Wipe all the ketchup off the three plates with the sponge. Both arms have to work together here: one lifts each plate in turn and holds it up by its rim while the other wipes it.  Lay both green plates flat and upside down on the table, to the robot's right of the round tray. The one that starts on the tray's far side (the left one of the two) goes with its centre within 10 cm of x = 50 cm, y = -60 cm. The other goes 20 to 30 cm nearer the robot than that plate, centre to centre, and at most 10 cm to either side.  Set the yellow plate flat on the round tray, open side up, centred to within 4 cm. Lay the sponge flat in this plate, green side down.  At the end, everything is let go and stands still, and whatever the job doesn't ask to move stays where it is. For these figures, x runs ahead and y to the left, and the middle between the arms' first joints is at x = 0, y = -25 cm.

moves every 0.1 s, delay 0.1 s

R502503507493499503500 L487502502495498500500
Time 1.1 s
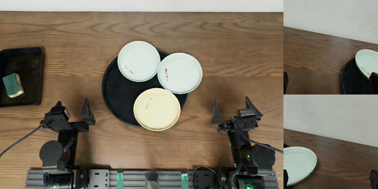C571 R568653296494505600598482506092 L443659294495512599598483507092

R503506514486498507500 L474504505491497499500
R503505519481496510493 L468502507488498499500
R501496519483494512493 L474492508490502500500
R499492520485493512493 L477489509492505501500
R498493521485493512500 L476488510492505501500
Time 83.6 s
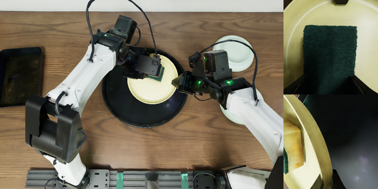C571 R526672317440573533578562504009 L504667326554584508474525407042

R498498498 L482509491488499504490
L479514485495499502490
R502499501 L478517482501500500490
R504500502501502498493 L479520476509500500490
R504497504502502498493 L480519473515499500490
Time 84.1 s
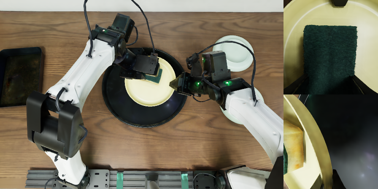C571 R524672315438572530577564505009 L501667323556583506475524406042

R504496504 L482515480517499500490
R503496504 L483513486516498500490
R503498504 L488514495511498502490
R502500503 L493513501508498504490
R501500502 L499512508500497506490
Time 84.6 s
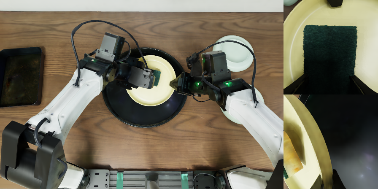C571 R524671315439573533578563506009 L501666322563573527478549416042

L503510512494497508490
L507509516486497509490
R498500498 L509509519481498509490
R496500498 L498508509480498509490
R495500497 L489508500480498509490
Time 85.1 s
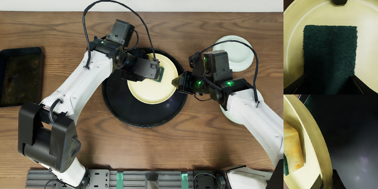C571 R526671317441573535579562504009 L504666326556582513475532409042

R495499497499498502493 L478511489488498506490
R497500500 L473515482494499503490
L475519476504499500490
R501500503 L477520471513499500490
R502500504 L482516481517499500490
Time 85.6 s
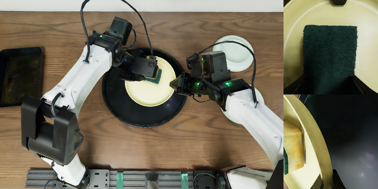C571 R524671315439573532578563505009 L501666323559580513476533409042

R502499504 L484514490516499501490
R503500504 L496512504511498503490
R502500502 L507509512508498504490
L504510511505498505490
R498502497 L500505500498498506490
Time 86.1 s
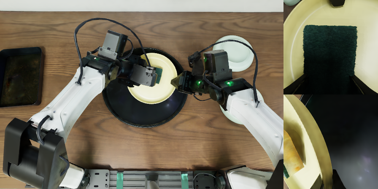C571 R526671317440572535578562504009 L502665324562573528478551417042

R496502496 L497498491492497506490
R496502496 L494487483488498507490
R499503498 L492479478484499506490
R503505500500501497493 L482479482489499503490
R506508500499502496493 L472481491495499501490
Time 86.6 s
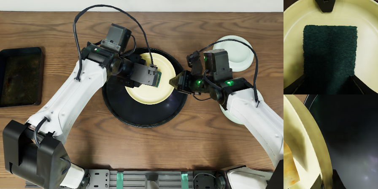C571 R523669316436570533575566507009 L500661318554582517475535410042

R506509500499502496493 L463485491
R506509500499502496493 L472483495
R506508500499502496493 L473480498505503496490
R505508499499502497493 L468482497504504496490
R503506499 L462484499504503497490
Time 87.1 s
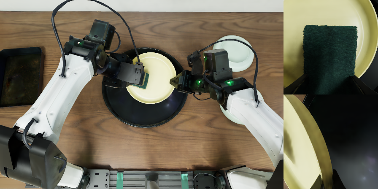C571 R524669317438571534576564506009 L488659316551585512477526406042

R502506498 L473484500506504497490
R501505497 L479484499506505496490
R501505497 L481485498505504496490
R500503498 L481486499505503496490
L484488499505503497490
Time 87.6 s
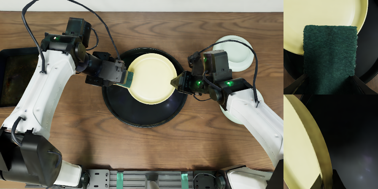C571 R525671316439572534577563505009 L475658317551585512477527406042

L487489498504503497490
L490489498504503497490
L491490498503502497490
L492491498503502497490
L491492498502502497490
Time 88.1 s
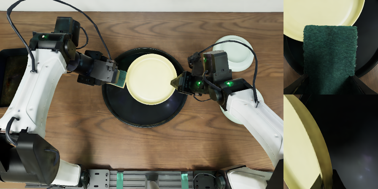C571 R525671316439572533577563504009 L470657317552585513476529407042

L491493498502501497490
L494494499502501497490
L498495498501501497490
L500495497501501497490
L500495497501501497490
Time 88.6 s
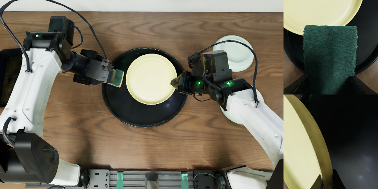C571 R525671316439572534577563504009 L468656317552584514475530408042

L500496497501501497490
L500496497501501497490
L500496497
L500497497
L500497498
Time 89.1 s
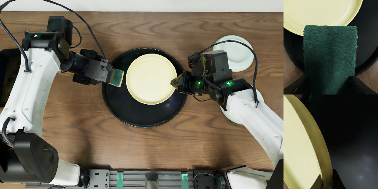C571 R525671316439572534577563505009 L468655317554583514475531408042

L500498498
L500498498
L500499498
L500499498
L500501498
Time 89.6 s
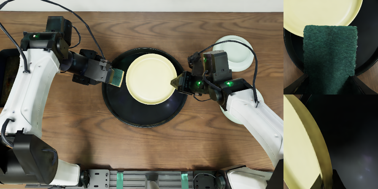C571 R525671316439572534577563505009 L468654317554583514475532409042

L500502498
L500502498
L500502499
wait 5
R497510503495500501493 L504500502494496497490
R494521506490500501493 L508498505488493493490
R492527509487500502493 L511496511484489489490
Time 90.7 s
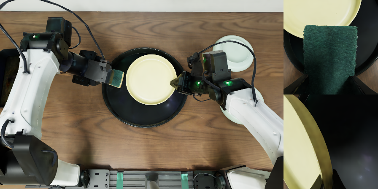C571 R525676316439574529578563501009 L468654315555583510478527406042

R490521513488501503493 L514496518484488487490
R489517514489501504493 L514496519483486487490
R489517514488501504493 L514495517482486487490
R490519512489501503493 L514494518482486486490
R491518511491501503493 L514494518483486486490
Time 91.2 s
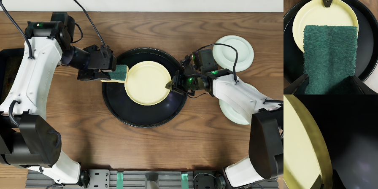C571 R522688319438577516576563489009 L473653318565576503493509401042

R493510508495501503493 L510496515488489489490
R495507507 L510496514487489490490
R495505508 L510495515487490490490
R496505506 L509497515488491491490
R498508502 L510498515487491490490
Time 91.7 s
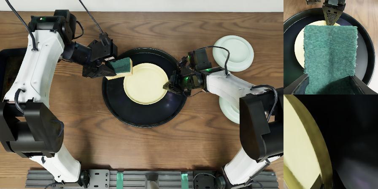C571 R520695321437577512575564484009 L477652321574567499507491401042

R498507501 L510497514487490490490
R499508499 L510497515488491490490
R499508498 L509497514488491491490
R499507498 L509497515488491491490
R499506498 L509498514488491491490
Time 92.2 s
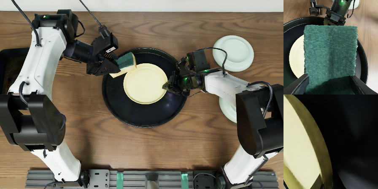C571 R520698322437576513575565484009 L479651323580560498515476404042

R499504498 L508498513490493492490
R499503497 L506499511493495494490
R499502498 L504501511496497496490
R499502498 L503501510498499497490
R499501498 L502502510
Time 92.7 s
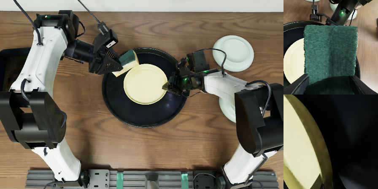C571 R520698322437576513575565484009 L481650324583555498520466408042

R499501498 L502502510
L501503507
L501501503
hold
hold
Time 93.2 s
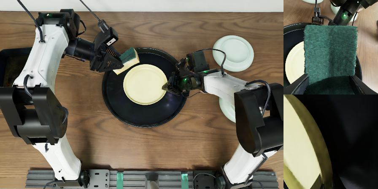C571 R520699321436576512574565484009 L481650326584554498520465409042

hold
hold
hold
R499499500499500500517 L504501501494496496490
R497498500499500500517 L507500501489492493490
R501490500500500499530 L510500500483489489490
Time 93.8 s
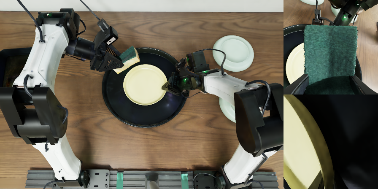C571 R520698321436576512574565484018 L482650327585552499521464409042

R507485500500500498519 L511502496478487488490
R519476499501501497527 L512499495477487487490
R527468501503501496519 L512495493476487487490
R525470508506501497509 L510490491482490490490
R513465517513504504506 L511486490482491489490
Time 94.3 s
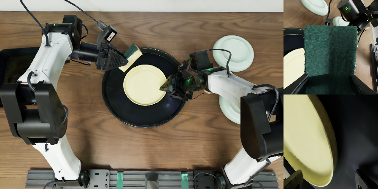C571 R523693316435576505574564477060 L485654330592539504529440426042

R501459519516508510506 L513484490482490488490
R496455513515511515509 L515485489478489487490
R495457506510514518506 L515486486473489486490
R496460503507515519509 L515487485469488486490
R496461502505516519506 L514490484466488485490
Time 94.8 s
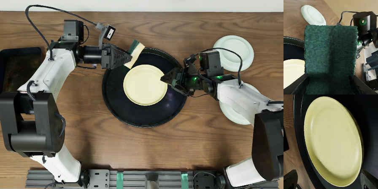C571 R521681321426562526561578487073 L489652332596526513528431434042

R496461502504516520509 L514493484462488485490
R495462502503515520506 L513497485458488485490
R494464501502515520508 L512500488457488486490
R492465501502515520506 L512501492459486487490
R492465505502516520506 L511500498462484487490
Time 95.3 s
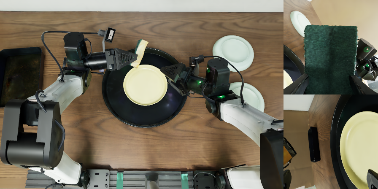C571 R517666323418532547532594492088 L495649329598509520517410460042

R493466511502517519500 L510501501465483487490
R493466517502519519500 L509502504467482487490
R493467521502520519500 L508504506469481487490
R490479528500518516500 L504504507477484490490
R490490532497516511500 L500503507484488494490
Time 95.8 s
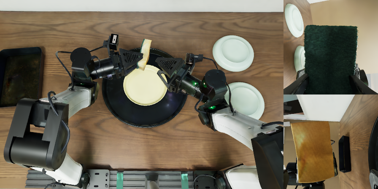C571 R509651325419505559506600500091 L500649328595503531505400494042

R492491533498514508500 L497503506491491497490
R493483532502511506500 L498503504495493499490
R494483529503509504500 L498503503497494499490
R494485525503508502500 L499503500498495500490
R494485522504507502500 L500502497
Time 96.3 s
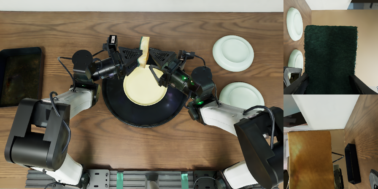C571 R504652332423504564501600494091 L499649330593503536503400502042

R496488520503507501500 L500498499
R500491517502506501500 L499495501502498500490
R500489517503506501500 L499494501
R499490517503506501500 L499495500
R498490517502506501500 L500496499
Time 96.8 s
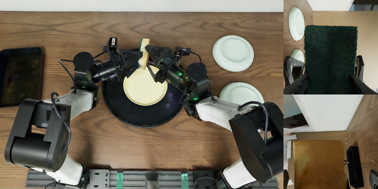C571 R501652336424503564500600495091 L499650330592504538503400503042

R499490516502506501500
R501489515503506501500
R503490513502505500500
R503491512502505500500
R503489511503505501500
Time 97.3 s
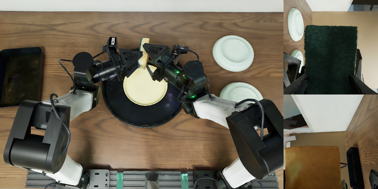C571 R500652337424504565501600494091 L499649330592504538503400502042

R504488511504505501500
R504488511503505501500
R503490509503505501500
R503494506502504500500
R502497503
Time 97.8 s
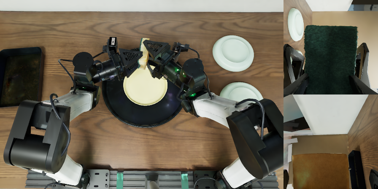C571 R500650339426502568500600496091 L499650330592504538503400502042

R501498501
hold
R499498499
R499498499
R499498499
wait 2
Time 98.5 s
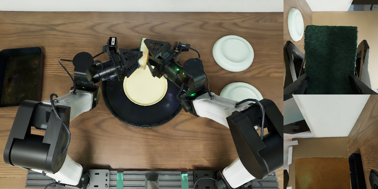C571 R500650340427502569500600497091 L499650330592504538503400502042

R500499499501499500460
R500499499500499500460
R500499500500499500460
R500502499499499500460
R501502499499500500460 L500498501
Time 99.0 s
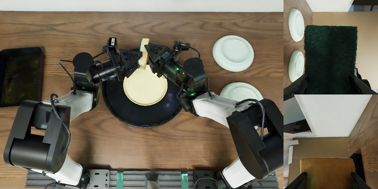C571 R500649340427501569500600498044 L499650330592504539503400502042

R501502499499500500460 L500498501
R501502499499500500460 L500498501
R501502499 L500498501501500500539
R501502499 L500498501501500500539
L500498501501500500531
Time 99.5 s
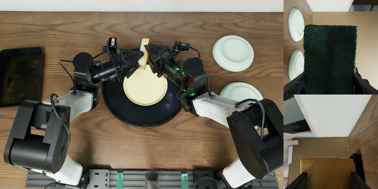C571 R500649340427502569500600498044 L499650330592504538503400502063

hold
hold
hold
hold
L486499495
L472499490
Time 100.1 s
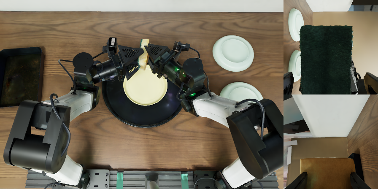C571 R500650340427503569501600497044 L499649329592504538503400502079

R502498497 L462500483
R504498495 L457507479497501500500
R506498493 L459511476496503500500
R504498494502498493490 L459511477495497500500
R502501496504496486490 L459509477495491499500
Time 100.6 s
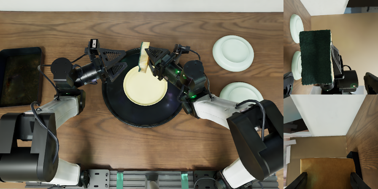C571 R501652338427505568501600495044 L483647326591502542503400497079

R502500499505496486490 L472507482495491499500
R502498501508496484490 L471508485495489499500
R501497503510495481490 L465510487494485499500
R500490505511496485490 L469511490494487498500
R500486506513495484490 L468509490496485498500
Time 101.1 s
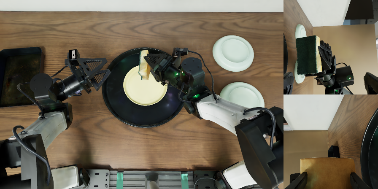C571 R501659334425522562522597492044 L470645319584502554504400498079

R500490505511494481490 L464511490495483498500
R500489506511495484490 L469510492494485498500
R498488506513494484490 L467509492495484498500
R498491505512493481490 L462511490495482498500
R498490505511495484490 L468512491495484497500
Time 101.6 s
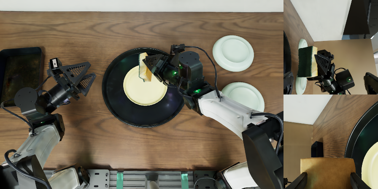C571 R501663333427539556546589497044 L456644314571501571504400498079

R498488507512495483490 L468511491495484497500
R497491507512494481490 L463512490495482497500
R497490507511495484490 L468512492495484497500
R497493508512495482490 L482512496495490497500
R498499507511494479490 L492515498494495496500
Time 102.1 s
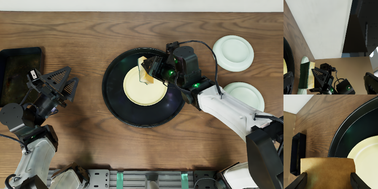C571 R501665332431550552561579505044 L446643311557501582505400498079

R497504507511493475490 L494515499495496497500
R498508508511493474490 L495515499495497497500
R498515509511493473490 L495515499495497497500
R500523508510493471490 L495515499495497497500
R501528508508493470490 L496512499496498497500
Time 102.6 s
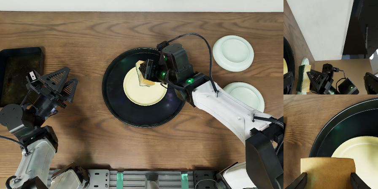C571 R499669330442565550580558517044 L445644311556501583504400499079

R501528508508493470490 L497509500497498498500
R502526509509493471490 L498506501498499498500
R502527508509493470490 L499503501
R503527508508493470490
R503528508508494470490
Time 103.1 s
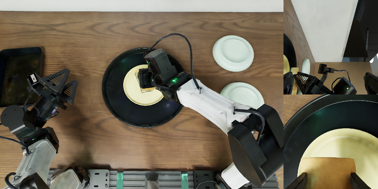C571 R498681328462579548592527529044 L444646311554503584502400502079

R504527509507496477490
R504525510505498484490
R505521510504499489490
R503518509504499492490
R502516507503499494490
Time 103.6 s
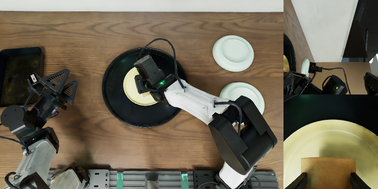C571 R499691329476583551594506535044 L444646311554503584501400502079

R503518503501500494490
R504517501500500494490
R504518500500500494490
R504519500500500494490
R505522499499500494490
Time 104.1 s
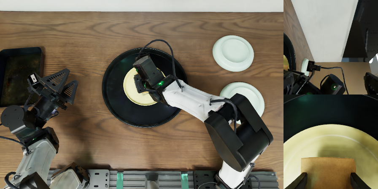C571 R498693331476582553594505535044 L444646311554503584501400502079

R505523498499500494490
R505519499499500495490
R505515499500500495490
R505513499500500495490
R505513499499500495490
